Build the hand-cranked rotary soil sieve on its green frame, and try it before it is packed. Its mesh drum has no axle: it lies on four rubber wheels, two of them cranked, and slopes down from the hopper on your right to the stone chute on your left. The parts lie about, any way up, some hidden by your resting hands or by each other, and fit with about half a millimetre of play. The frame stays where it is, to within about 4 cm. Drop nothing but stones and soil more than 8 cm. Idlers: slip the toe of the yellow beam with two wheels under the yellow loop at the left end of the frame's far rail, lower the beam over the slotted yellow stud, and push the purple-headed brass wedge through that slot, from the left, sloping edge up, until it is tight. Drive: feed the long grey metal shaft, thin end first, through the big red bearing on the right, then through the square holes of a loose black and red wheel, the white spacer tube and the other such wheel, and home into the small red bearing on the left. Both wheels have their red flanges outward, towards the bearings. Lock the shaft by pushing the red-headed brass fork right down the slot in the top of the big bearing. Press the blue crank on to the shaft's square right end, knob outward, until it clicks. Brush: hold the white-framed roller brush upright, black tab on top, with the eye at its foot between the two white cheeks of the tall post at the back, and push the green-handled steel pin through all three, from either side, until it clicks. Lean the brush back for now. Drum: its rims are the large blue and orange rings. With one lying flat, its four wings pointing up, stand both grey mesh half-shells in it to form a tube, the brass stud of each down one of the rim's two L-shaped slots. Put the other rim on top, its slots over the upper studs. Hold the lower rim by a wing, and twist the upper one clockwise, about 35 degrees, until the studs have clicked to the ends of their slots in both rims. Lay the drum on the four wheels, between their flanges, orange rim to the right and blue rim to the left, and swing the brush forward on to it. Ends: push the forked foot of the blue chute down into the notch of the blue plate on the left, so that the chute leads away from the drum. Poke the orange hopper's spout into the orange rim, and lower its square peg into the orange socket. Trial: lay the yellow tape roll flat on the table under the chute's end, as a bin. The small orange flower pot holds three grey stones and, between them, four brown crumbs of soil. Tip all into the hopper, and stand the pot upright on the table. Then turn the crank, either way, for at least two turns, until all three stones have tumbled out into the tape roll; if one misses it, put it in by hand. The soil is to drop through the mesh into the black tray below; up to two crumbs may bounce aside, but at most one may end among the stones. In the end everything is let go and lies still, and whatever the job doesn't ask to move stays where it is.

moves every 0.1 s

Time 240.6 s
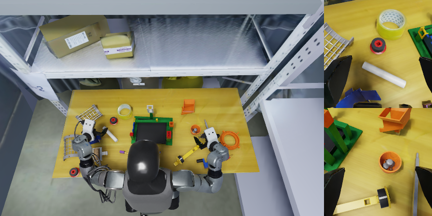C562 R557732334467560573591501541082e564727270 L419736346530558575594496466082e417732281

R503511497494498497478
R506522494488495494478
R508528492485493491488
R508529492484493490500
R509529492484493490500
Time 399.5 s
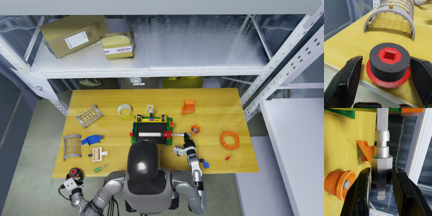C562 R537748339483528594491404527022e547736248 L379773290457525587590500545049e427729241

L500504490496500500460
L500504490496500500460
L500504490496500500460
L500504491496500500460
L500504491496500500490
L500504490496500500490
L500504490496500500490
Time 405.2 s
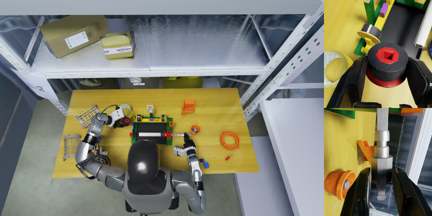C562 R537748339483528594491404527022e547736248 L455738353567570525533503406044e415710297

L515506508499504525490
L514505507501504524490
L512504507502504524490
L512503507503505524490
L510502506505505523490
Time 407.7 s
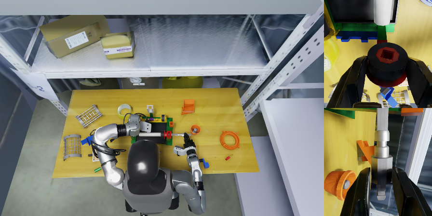C562 R537748339483528594491404527022e547736248 L464745339485599500496500400044e439690316

L500506503
L500504503
L500502503
L500500503
L500499503
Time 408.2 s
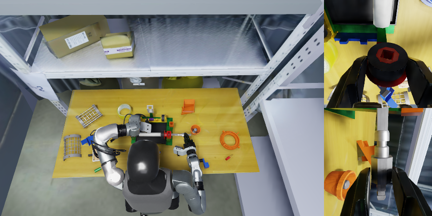C562 R537748339483528594491404527022e547736248 L464746339485599500495499400044e439690317

L500499503
L500499503
L500499503
L500499503
L500499503
L500499503
L500499502
hold
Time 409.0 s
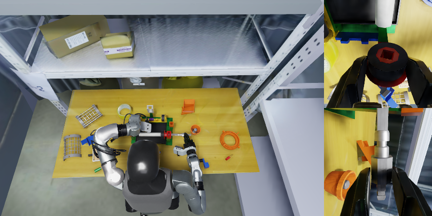C562 R537748339483528594491404527022e547736248 L464746339485599500496500400044e439691317

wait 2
L502504502
L504509502501501498490
L504512502
L504512501
L508507501
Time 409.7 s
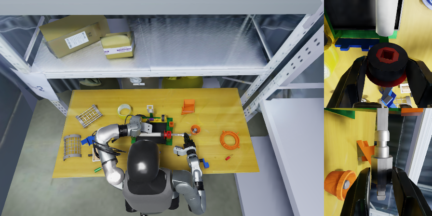C562 R537748339483528594491404527022e547736248 L465750340486599501495500400044e440693318

L511503500
L508504500
L503507500
L502510499
L502510500
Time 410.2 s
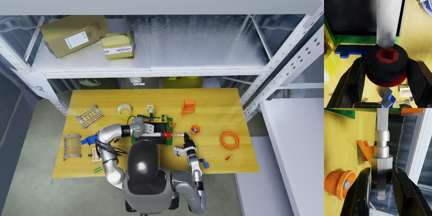C562 R537748339483528594491404527022e547736248 L468753340486599501496501400044e442696319

L501507500
L501505501
L501506500
L501508500
L501508500e503500501
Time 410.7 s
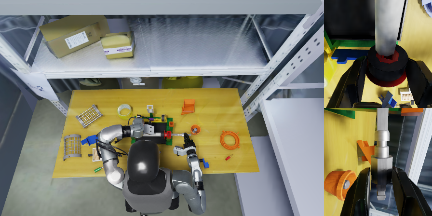C562 R537748339483528594491404527022e547736248 L468755340486599501495501400044e442698319

L501506501e503498501
L501504498
L500502498
hold
hold
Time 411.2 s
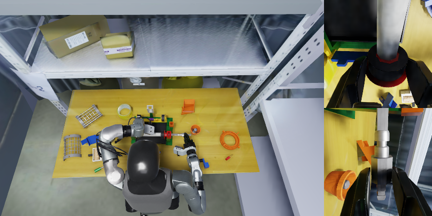C562 R537748339483528594491404527022e547736248 L468757340487599502495501400044e443697319

hold
L500501500500499500508
L501501501
hold
hold
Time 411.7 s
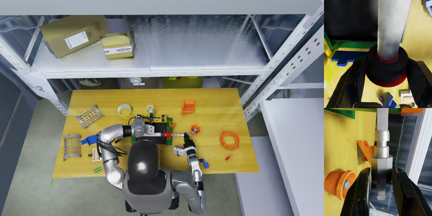C562 R537748339483528594491404527022e547736248 L468757340486599502496501400044e443697319

hold
hold
R495501500
R492501501
R490501501
R492501501
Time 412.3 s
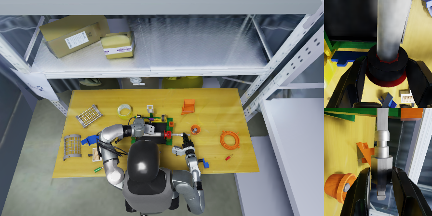C562 R535748339483528595491404527022e545737249 L468757340486599502497501400044e443697319

R493501500
R492501501
R491501501
R490501501
R493501500
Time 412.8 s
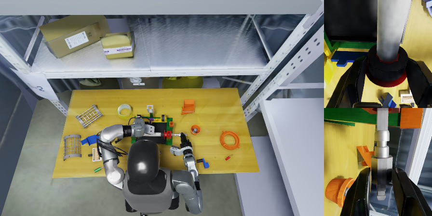C562 R533749340483528595491404527022e544738249 L468757340486599502497501400044e443697319

R496500500
R498500500
R498500500
R498500500
R498500500
R498500500
R498500500
R498500500
hold
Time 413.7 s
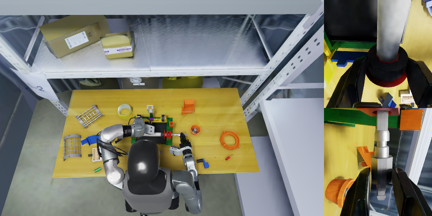C562 R532749340483528595491404527022e543738249 L468757340486599502497501400044e443697319

hold
R495501500 L500499499
R493501500 L500499498
R492501501 L500499497
R492501501
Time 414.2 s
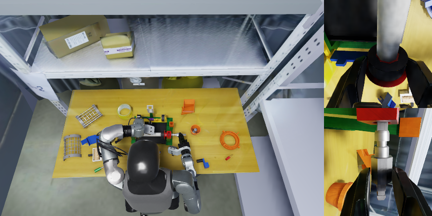C562 R530749340483528594491404527022e542739249 L468757340486599502497501400044e443697319

R493502500
R493502500
R494501500
R497501500
hold
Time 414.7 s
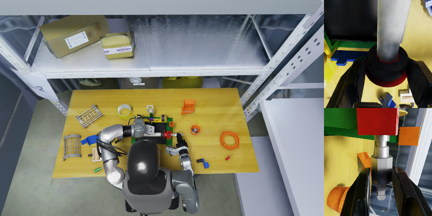C562 R527749340483528594491404527022e540740249 L468757340486599502497502400044e443697319

hold
hold
R497501500
R495501501 L501500499499501501500
R496501501
R496501500
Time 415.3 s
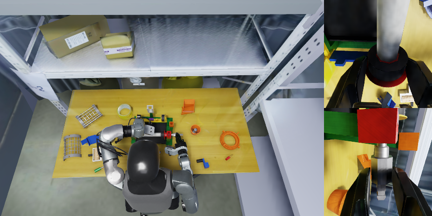C562 R525749340482528594491404527022e539740249 L468757340486599502496501400044e443697319

R495501500
R495501500
R498501500
hold
hold
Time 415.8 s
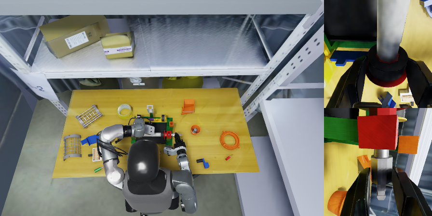C562 R524749340483528594491404527022e538741249 L468757340485599502496501400044e444697319

hold
L500500500500500500514
L500500500500500500511
L497500502501498500505
L495500503502498501500
